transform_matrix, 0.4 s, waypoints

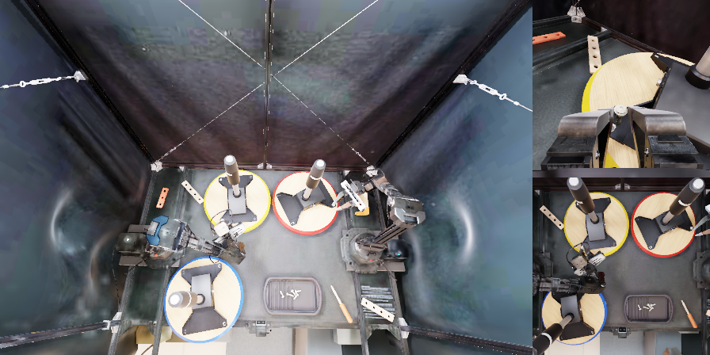R 172 -328 141, -45 82 -36, -89 -45 8, 19. L 103 190 96, 79 43 -44, 54 -82 18, 11. Camera -217 9 1240, 43 -1 -90, 2 -100 2
right matrix: 0.094 -0.889 -0.447 0.172 -0.360 -0.450 0.818 -0.328 -0.928 0.084 -0.363 0.141; gripper: 0.019
left matrix: 0.282 0.542 0.791 0.103 0.380 -0.821 0.427 0.190 0.881 0.180 -0.437 0.096; gripper: 0.011

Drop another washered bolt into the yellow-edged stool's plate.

right matrix: 0.093 -0.889 -0.448 0.172 -0.359 -0.449 0.818 -0.328 -0.929 0.085 -0.361 0.141
left matrix: 0.271 0.536 0.800 0.105 0.346 -0.829 0.439 0.192 0.898 0.158 -0.410 0.086; gripper: 0.000
